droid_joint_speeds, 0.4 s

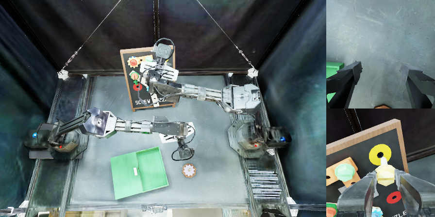R joints -9 25 -32 -62 95 93, 256 -27 317, 87 -16 -47, -24 -96 -11, 23. L joints -6 47 -51 15 96 65, 7 -81 119, 26 1 -97, 32 -94 7, 54. Camera -286 -20 962, 44 -1 -90, -1 -100 0

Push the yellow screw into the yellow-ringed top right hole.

[0.00, 0.00, 0.00, 0.00, 0.00, 0.00, 1.00, -0.02, -0.15, 0.39, 0.66, -0.01, 0.08, 0.09]
